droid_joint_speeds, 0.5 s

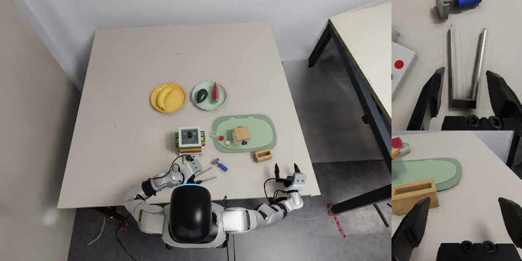R joints -9 -42 -36 72 32 -26 66, 269 -420 55, 100 2 -7, 2 -100 -6, 82. L joints -29 40 -42 -35 -53 65 2, 223 -19 35, 28 -65 -70, -91 -41 1, 49. Camera -99 -18 1095, 47 1 -88, 1 -100 -1

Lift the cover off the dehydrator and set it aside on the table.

[0.00, 0.00, 0.00, 0.00, 0.00, 0.00, 0.00, 0.00, -0.18, 0.24, 0.68, 0.07, -0.54, 0.19, 0.03, 0.49]
